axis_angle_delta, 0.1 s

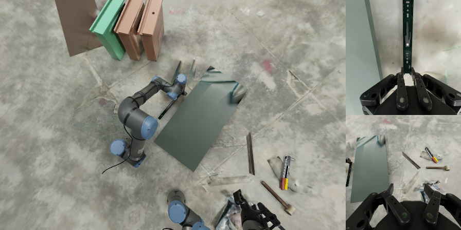R 369 -413 486, 46 -3 -89, -2 -100 2, 87. L 678 308 30, 2 0 -100, -10 99 0, 24. Camera 304 33 1230, 14 14 -98, 70 -71 0

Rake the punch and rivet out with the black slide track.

right position: -0.1 -1.0 1.7
left position: 0.1 0.0 1.6; rotation: -0.36 0.71 -0.60 0.7; gripper: 0.0
